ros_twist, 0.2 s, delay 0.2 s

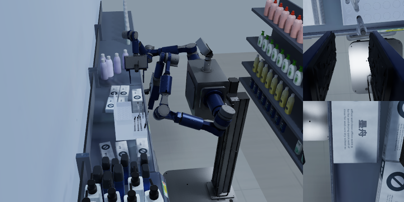R 410 -211 178, 0 26 -97, 100 0 0, 80. L 353 150 224, 20 2 -98, -8 -100 -4, 25. Camera 490 1562 1227, -8 -82 -56, -99 10 0

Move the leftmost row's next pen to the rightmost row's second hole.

right_twist: {linear: {x: 0.000, y: 0.000, z: 0.000}, angular: {x: 0.00, y: 0.00, z: 0.00}}
right_gripper: {position: 0.079}
left_twist: {linear: {x: 0.000, y: 0.001, z: 0.007}, angular: {x: 0.01, y: -0.01, z: 0.02}}
left_gripper: {position: 0.026}
